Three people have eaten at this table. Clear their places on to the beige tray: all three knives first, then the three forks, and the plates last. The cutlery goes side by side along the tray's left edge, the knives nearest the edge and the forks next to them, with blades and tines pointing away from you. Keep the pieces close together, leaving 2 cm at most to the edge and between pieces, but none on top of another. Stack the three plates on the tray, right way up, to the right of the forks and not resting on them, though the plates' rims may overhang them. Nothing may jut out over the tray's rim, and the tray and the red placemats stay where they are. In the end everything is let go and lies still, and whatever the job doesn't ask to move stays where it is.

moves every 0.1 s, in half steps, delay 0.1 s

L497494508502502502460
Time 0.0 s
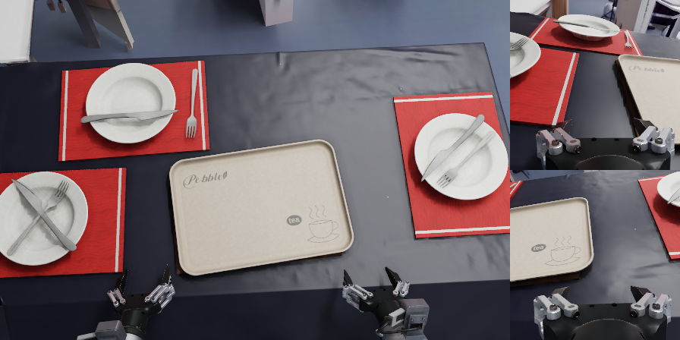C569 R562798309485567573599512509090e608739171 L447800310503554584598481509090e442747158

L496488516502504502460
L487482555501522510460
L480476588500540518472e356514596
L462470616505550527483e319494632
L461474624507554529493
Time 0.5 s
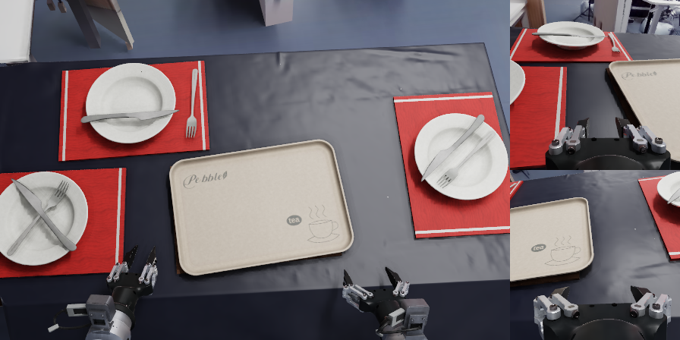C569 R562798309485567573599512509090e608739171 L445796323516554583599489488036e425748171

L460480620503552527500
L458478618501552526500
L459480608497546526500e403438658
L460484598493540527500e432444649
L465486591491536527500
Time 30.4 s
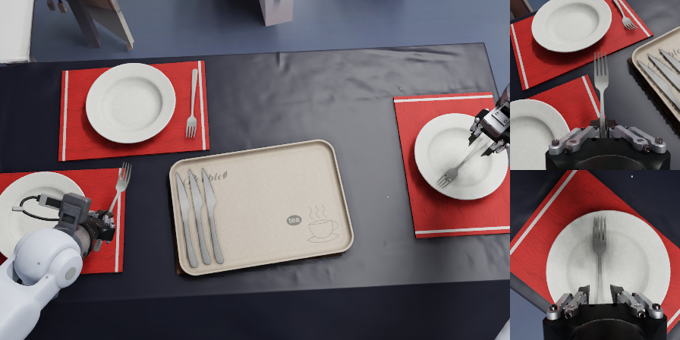C569 R624787372498600498431500573031e617663299 L431784335508586551596508472008e378692225

L612500507500488496493
L614504505498484496493e525542598
L612506507498480498493e538548607
L620510506496478498493
L620512504494474497493
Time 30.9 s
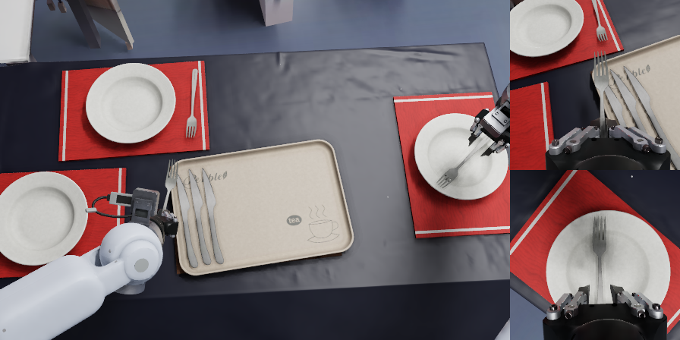C569 R624787372498600498431500573031e617663299 L459786336501587549599506488008e385701251

L618518508494470499493
L616526510492468501493
L590538509492472501493
L559546509494476501493e584514574
L522538505496484504493e545486546
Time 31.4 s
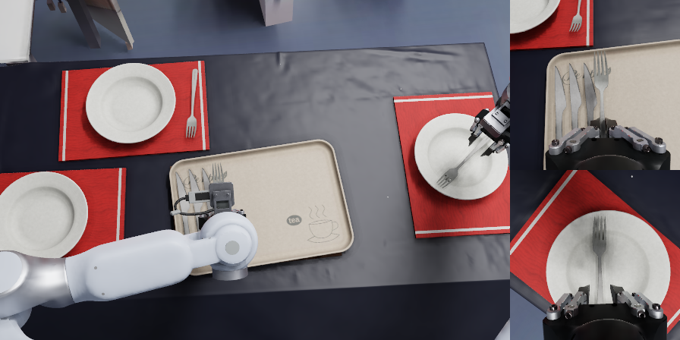C569 R624787372498600498431500573031e617663299 L487793336490590542599505513008e408713280

L503520508
L495508507
L498502504e500488504
Le500488504
L498498504
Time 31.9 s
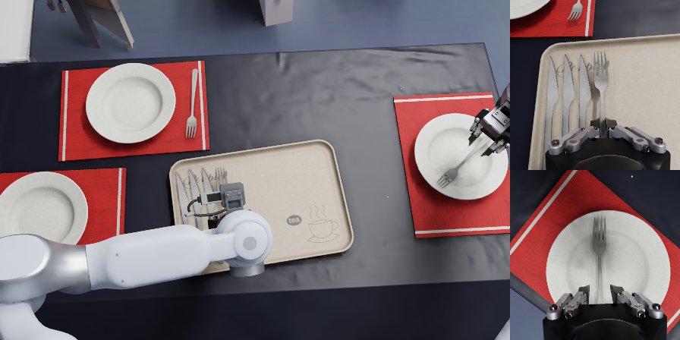C569 R624787372498600498431500573032e617663299 L488797337486591540598507517008e413711286

hold
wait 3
L500510502
L498524502500502500493
L498532498e503482508
L496530498e507474513
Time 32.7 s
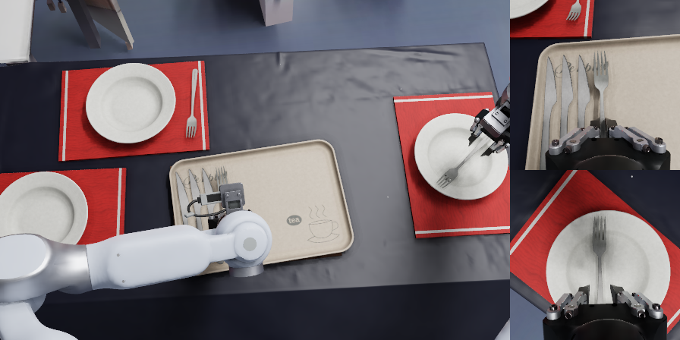C569 R624787372498600498431500573032e617663299 L488800337487590541598506517008e413710286

L496516504
L496512500
L498504500500502500514e505472511
L500500498500502500508e505462513
L496496502502500502505
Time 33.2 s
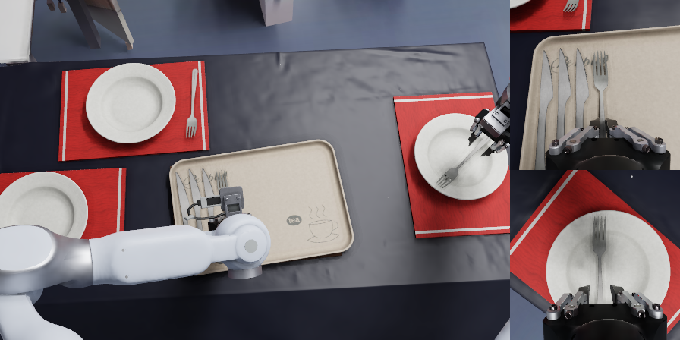C569 R624787372498600498431500573032e617663299 L488803337487590541598507516012e415706288

hold
hold
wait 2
L500488498
L500478496
L490464535500504498510
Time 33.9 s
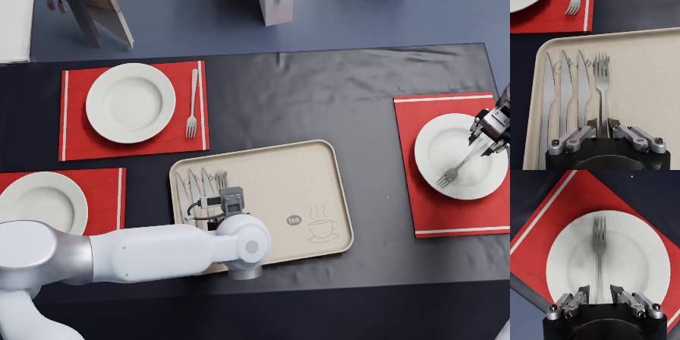C569 R624787372498600498431500573032e617663299 L488802337487590541598507516016e415702289

L475456572500506496510e482446496
L458454616502504496507e483448494
L450460633502506498500
L443466640500504496500
L443468642500504496500
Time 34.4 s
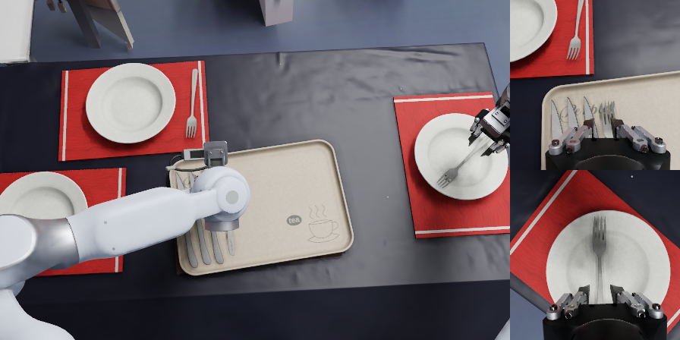C569 R624787372498600498431500573032e617663299 L482792359493591541600504508024e413694289

L443472642502504496500e513504510
L447476641502504498500e526508517
L450492633500504496500
L450502631500504496500
L456522604500502498500
